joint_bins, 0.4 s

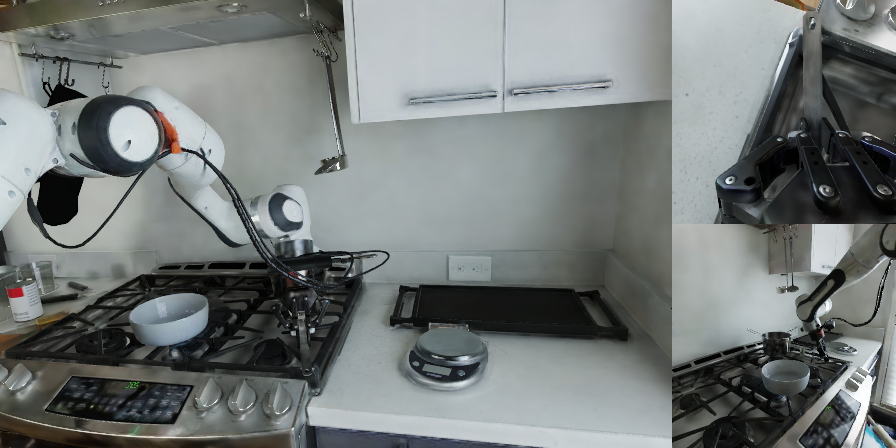R joints 8 44 -1 -86 -15 111 -32, 623 11 76, -29 -30 -91, -72 69 0, 17. Camera 5 -628 545, 74 63 -23, 63 -77 -8

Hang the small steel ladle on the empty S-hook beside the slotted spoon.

137 108 127 125 113 111 124 0
